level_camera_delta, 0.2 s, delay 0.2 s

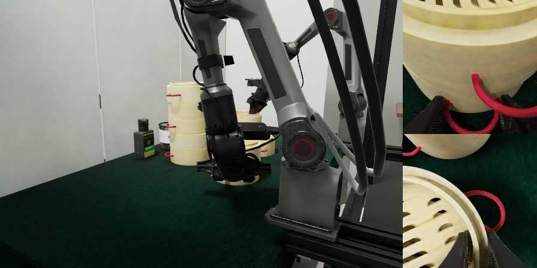R 217 191 1227, -30 92 27, 66 0 75, 15. L 81 257 684, 13 56 82, 99 -1 -15, 43. Camera 289, 0 22 98, 100 0 0

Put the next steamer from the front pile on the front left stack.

R493456458499494501485 L500502499499500501457
